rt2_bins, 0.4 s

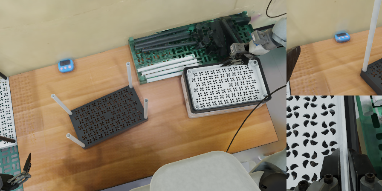R 483 -370 104, 6 57 -82, 99 -10 1, 10. L 299 458 291, 90 -36 -25, -37 -93 1, 101. Camera 91 83 1208, 30 -8 -95, -25 -97 0

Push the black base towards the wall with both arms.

0 128 128 158 127 128 128 190 128 128 128 128 128 128 0
